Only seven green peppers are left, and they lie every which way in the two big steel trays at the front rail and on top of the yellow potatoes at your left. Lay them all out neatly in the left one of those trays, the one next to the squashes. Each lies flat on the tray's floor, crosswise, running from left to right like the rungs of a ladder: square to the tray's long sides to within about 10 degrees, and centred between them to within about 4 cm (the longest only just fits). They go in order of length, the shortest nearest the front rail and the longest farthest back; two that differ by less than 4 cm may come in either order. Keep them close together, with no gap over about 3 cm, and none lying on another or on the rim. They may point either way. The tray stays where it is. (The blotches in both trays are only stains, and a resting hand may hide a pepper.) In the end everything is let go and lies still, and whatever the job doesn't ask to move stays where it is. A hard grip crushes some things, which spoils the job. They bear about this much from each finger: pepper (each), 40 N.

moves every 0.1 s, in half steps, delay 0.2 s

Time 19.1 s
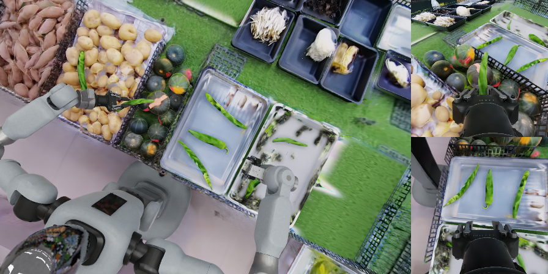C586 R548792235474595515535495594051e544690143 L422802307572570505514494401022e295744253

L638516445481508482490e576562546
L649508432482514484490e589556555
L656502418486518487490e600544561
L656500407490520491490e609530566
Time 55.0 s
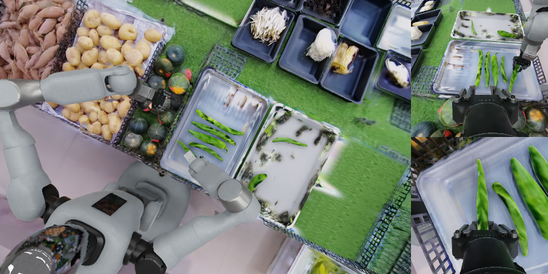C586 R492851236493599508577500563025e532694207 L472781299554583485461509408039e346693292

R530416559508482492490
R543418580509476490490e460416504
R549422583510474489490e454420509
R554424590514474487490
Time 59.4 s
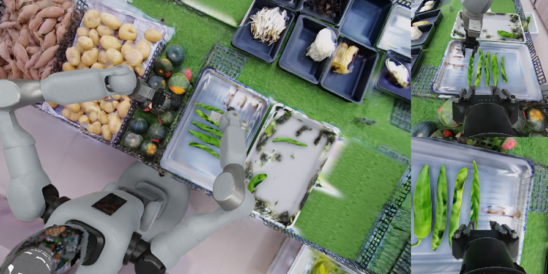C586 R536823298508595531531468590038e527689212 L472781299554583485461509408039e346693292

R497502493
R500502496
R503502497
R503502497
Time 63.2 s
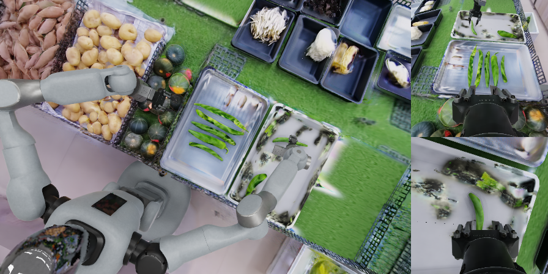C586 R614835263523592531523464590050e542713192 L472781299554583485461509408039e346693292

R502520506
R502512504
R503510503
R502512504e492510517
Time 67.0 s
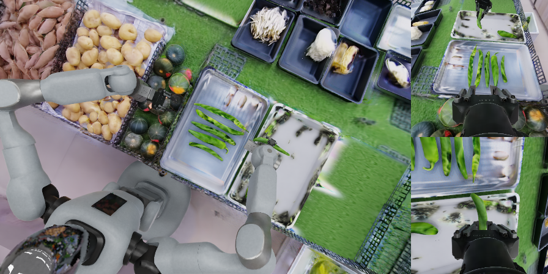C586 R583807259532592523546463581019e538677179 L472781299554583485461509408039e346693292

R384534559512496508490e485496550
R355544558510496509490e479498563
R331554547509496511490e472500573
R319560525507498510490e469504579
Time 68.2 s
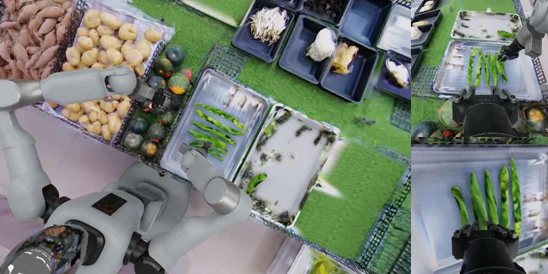C586 R507832255529592528551461577019e521681214 L472781299554583485461509408039e346693292

R467506458493496494490e482510523
R484502483e491506510
R492502497
hold
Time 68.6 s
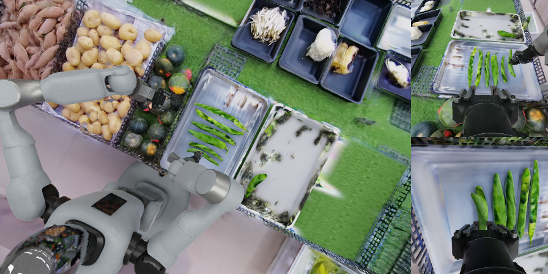C586 R500834246531592524548463580019e517683220 L472781299554583485461509408039e346693292

hold
hold
hold
hold
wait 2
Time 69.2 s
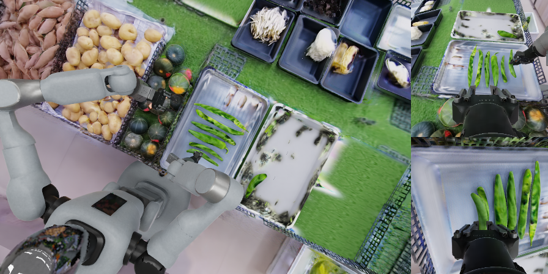C586 R499834246531592524547463580019e516687222 L472781299554583485461509408039e346693292

R503534501e498530516
R503600501e490592543
R499622494e487612547
R500572489e491568525
R501520497
R503500503
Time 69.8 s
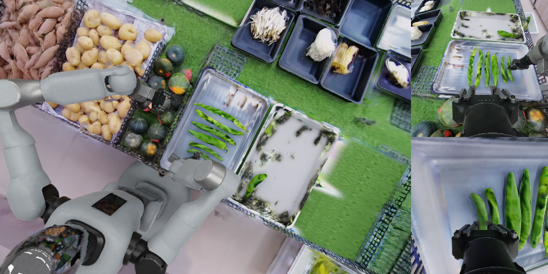C586 R499851245531592524547463580019e515698227 L472781299554583485461509408039e346693292

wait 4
R502500499499500498514
R500500500499500498514
R500498500500500500512
R499496498
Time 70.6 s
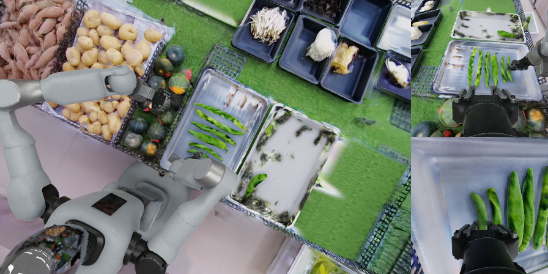C586 R500851245532592524547463580028e515699227 L472781299554583485461509408039e346693292

R499470498
R498446496
R519426488499506503500
R538418477498512505500
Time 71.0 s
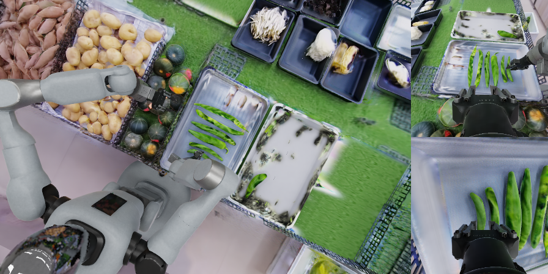C586 R500845246532592524547463580032e516693225 L472781299554583485461509408039e346693292

R553424471498516505500e510402443
R553436471501518506500e501412447
R535464481499510503500
R516486491
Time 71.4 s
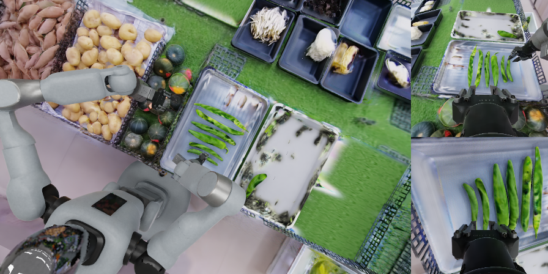C586 R508831241529593520556466575032e518679217 L472781299554583485461509408039e346693292

R500498496
R500500496
R500500496
hold
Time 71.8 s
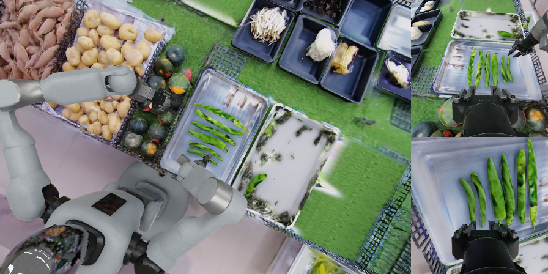C586 R510829240530594519558466575032e518674214 L472781299554583485461509408039e346693292

hold
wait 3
R513500499503506501500e508500492
R548498495503524503500e526496469
R596494485507548506500e549492436
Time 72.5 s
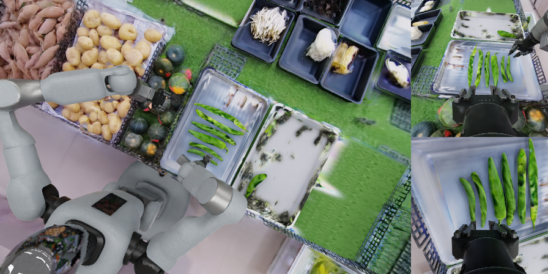C586 R510830240530594519558466574032e520674211 L472781299554583485461509408039e346693292

R637490478513566510500e566492400
R657494461520580515500e576496372
R665500442524590520500e575508350
R659510425527592523500e568522338
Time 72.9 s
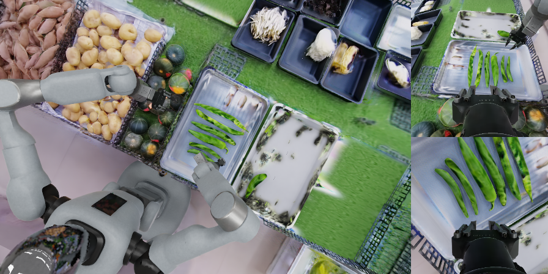C586 R533829234528595513586469541032e529674195 L472781299554583485461509408039e346693292

R643520417530590524500e555536335
R619530412531586526500e542548340
R594538416530576524500e528556357
R570542424526564519500e516556380
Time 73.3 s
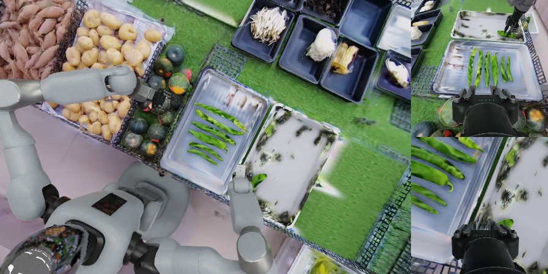C586 R559833218519597517596485476032e540679165 L472781299554583485461509408039e346693292

R546538441522548515500e507548410
R526524465515528509500e503532446
R515508485505512502500e501514478
R508500499
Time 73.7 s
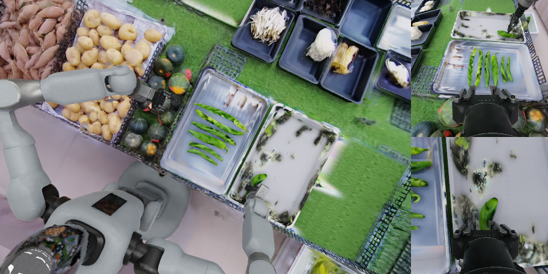C586 R568840206515596525583502444032e544687147 L472781299554583485461509408039e346693292

R505500502
hold
hold
hold
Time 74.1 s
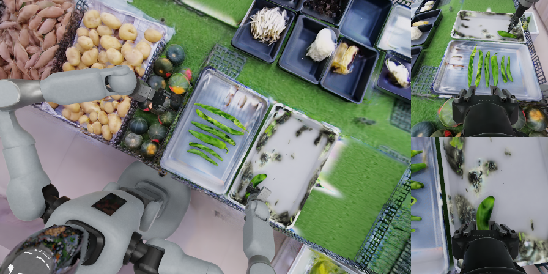C586 R569840206516595526582502443032e544688145 L472781299554583485461509408039e346693292

hold
hold
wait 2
R500500500500500500537
R500502500500500500537
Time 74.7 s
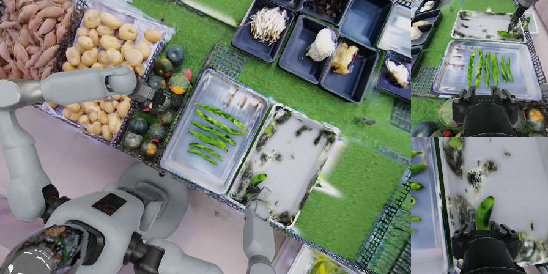C586 R569840206516595526582502443032e544689145 L472781299554583485461509408039e346693292

R503516503498500501527
R504528505499500503508
R503524503
R503520501
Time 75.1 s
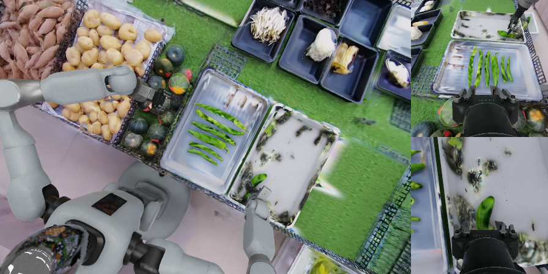C586 R570842207515596525582502443068e544691145 L472781299554583485461509408039e346693292

R502520504500502500500
R502520504
R501514502
R503512501
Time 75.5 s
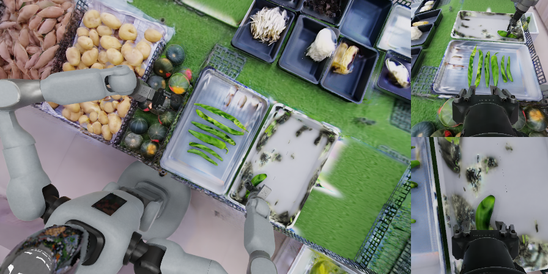C586 R570846207515596525581502442068e545694147 L472781299554583485461509408039e346693292

R503512503
R502514504
R500512504
R500506504
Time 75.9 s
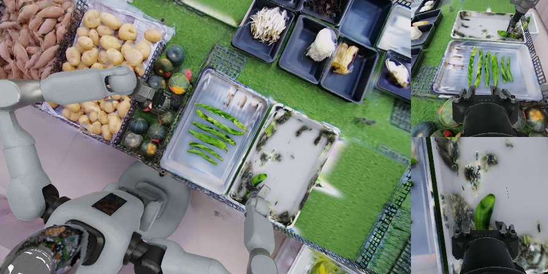C586 R571849207515596525581502442068e546696148 L472781299554583485461509408039e346693292

R500502504
R502500504
hold
hold
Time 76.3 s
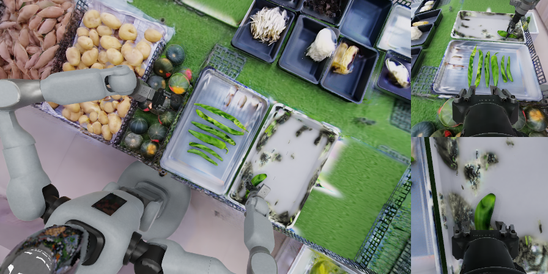C586 R571850207515596525581502442068e546697149 L472781299554583485461509408039e346693292

hold
R499500503500498500460
R499500503498500501460
R501500502500500500460
R499500503500500500460
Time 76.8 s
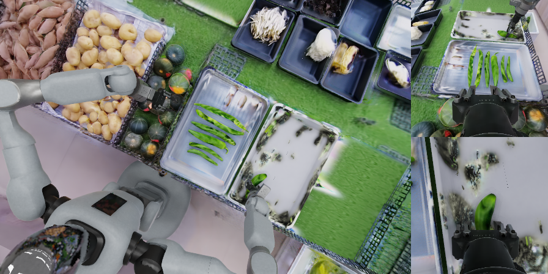C586 R571850207515596524581502442041e546697149 L472781299554583485461509408039e346693292

R500502500500500500462
R499502498500500500462
R499476498498500501462
R497450499
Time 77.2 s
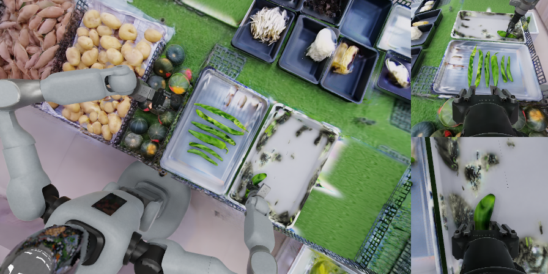C586 R571850208515596525581502442038e546696149 L472781299554583485461509408039e346693292

R485434511500498500490
R469434513500496500490
R476460510
R492486506
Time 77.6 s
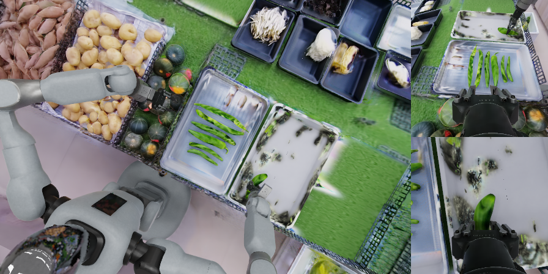C586 R568839208515596524582502443038e544691145 L472781299554583485461509408039e346693292

hold
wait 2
R494498502499496498490e499496503
R486494513498484496490e500490515
R469490529495466493490e500484535
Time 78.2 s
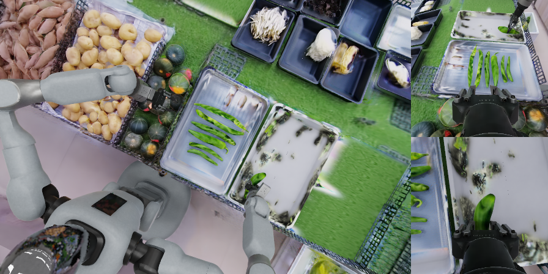C586 R567837209515596524583501444038e543687146 L472781299554583485461509408039e346693292

R452486545492452491490e499478553
R429486557489438490490e497476569
R407490562486426488490e496476582
R385496562487418490490e492480593
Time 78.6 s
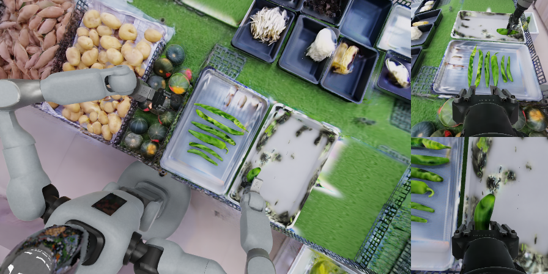C586 R559835216514596523596492473038e543684155 L472781299554583485461509408039e346693292

R367502559488414492490e487484601
R354508550488412492490e482490606
R343512539489410496490e480498605
R337514526490412498490e475504600
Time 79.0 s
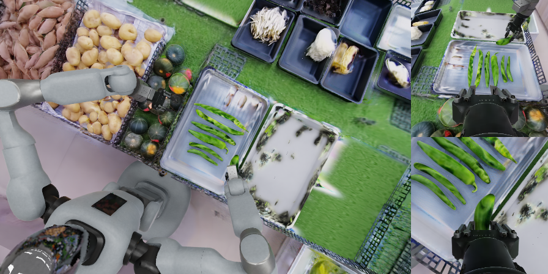C586 R536835228509597521593484534038e541681173 L472781299554583485461509408039e346693292

R343514515493420499490e475510594
R352512505494430502490e475514583
R374510495495440504490e476514567
R404508493497456503490e482512549
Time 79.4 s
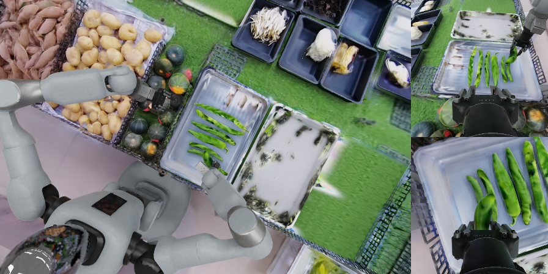C586 R506837232499598519559485580038e536682191 L472781299554583485461509408039e346693292

R441504495499474503490e489508531
R472502497501490502490e495504513
R491500499
R496500500
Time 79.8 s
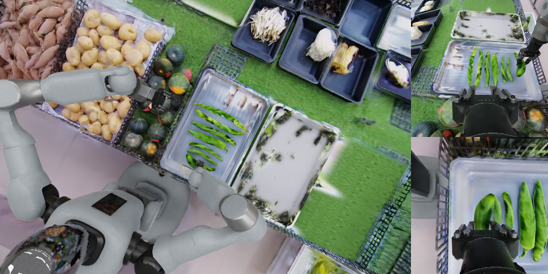C586 R493838232494598517541487590038e533683199 L472781299554583485461509408039e346693292

hold
hold
R500526500e501524513
R502576499e507570532
R503590497e508584534
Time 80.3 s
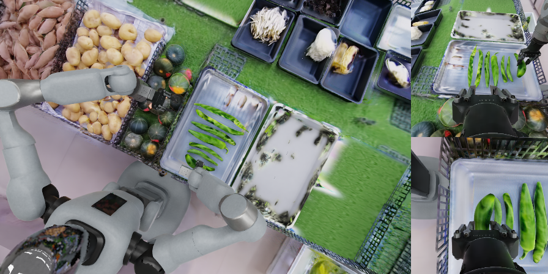C586 R492840231493598517541487590038e534686200 L472781299554583485461509408039e346693292

R503554497e503550518
R501514502
R501500508
R502500506
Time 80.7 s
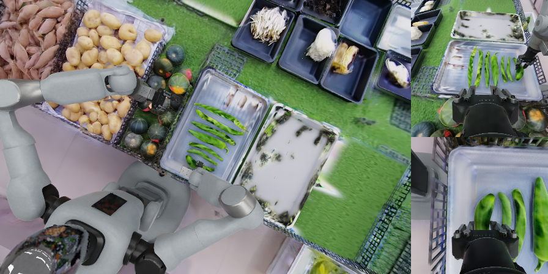C586 R492851230493598517541488590038e534695204 L472781299554583485461509408039e346693292

R502500506
R502500504
hold
hold
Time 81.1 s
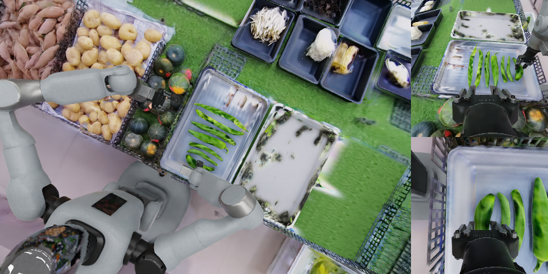C586 R492851231493598517541487590038e534695204 L472781299554583485461509408039e346693292

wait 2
R500498500500498500514
R500498500500498500511
R502498499500500500509
R501496497
R501468497
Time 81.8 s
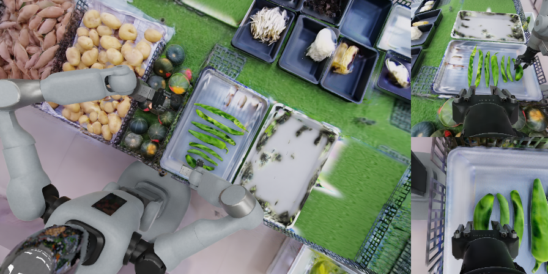C586 R492851231493598517540487591048e534694204 L472781299554583485461509408039e346693292

R501440497
R515414496500500504500
R531402491499498509500
R553400492503498512500
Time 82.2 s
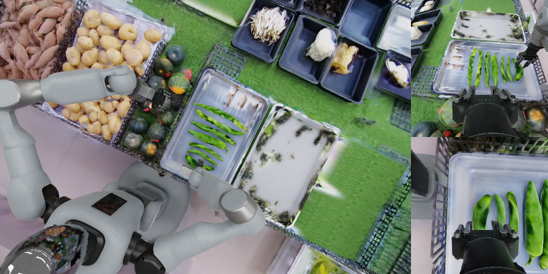C586 R493841231492598517540488591048e534685197 L472781299554583485461509408039e346693292

R564402492504500514500
R574408490502502514500
R577410493503502512500
R576422495502502510500
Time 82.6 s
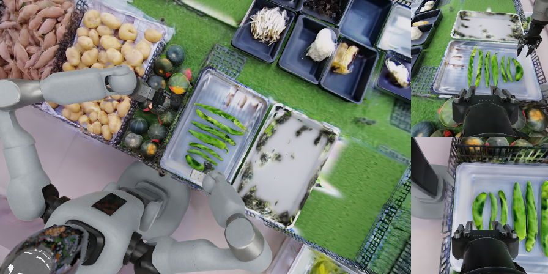C586 R503822228480597517539492592048e533669179 L472781299554583485461509408039e346693292

R567432495502502510500
R545462498
R522486501
hold
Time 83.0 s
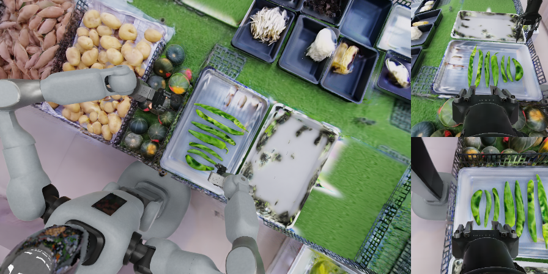C586 R515809227475595518541494591048e531662166 L472781299554583485461509408039e346693292

hold
hold
hold
hold
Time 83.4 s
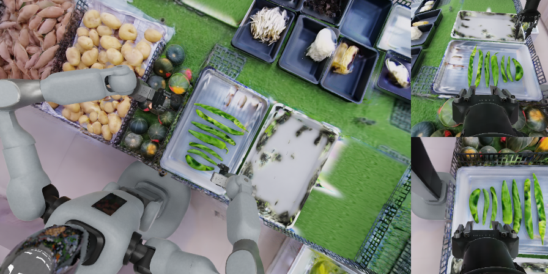C586 R515808227474595518541494591048e531661165 L472781299554583485461509408039e346693292

hold
hold
hold
hold
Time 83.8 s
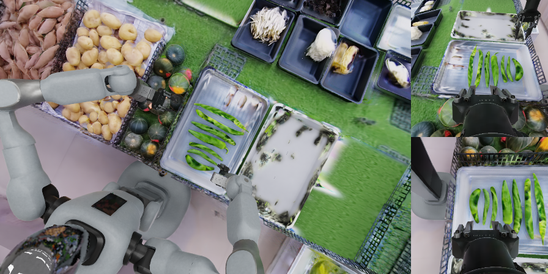C586 R515809227474595518541494591048e531661165 L472781299554583485461509408039e346693292

hold
hold
hold
hold
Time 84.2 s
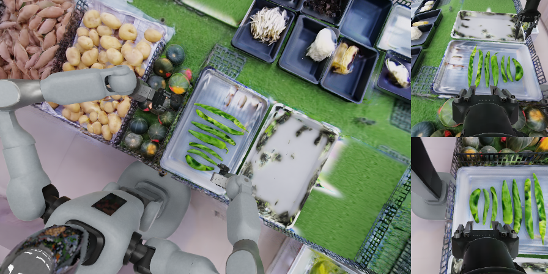C586 R515809227474595518541494591048e531661165 L472781299554583485461509408039e346693292

hold
hold
hold
hold
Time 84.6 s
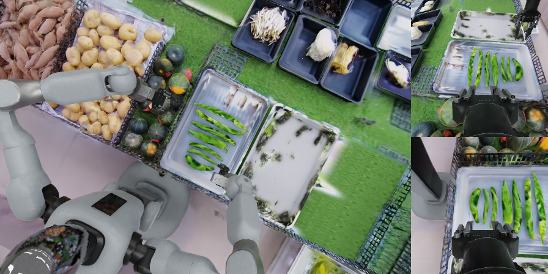C586 R515809227474595518541494591048e531661165 L472781299554583485461509408039e346693292

done
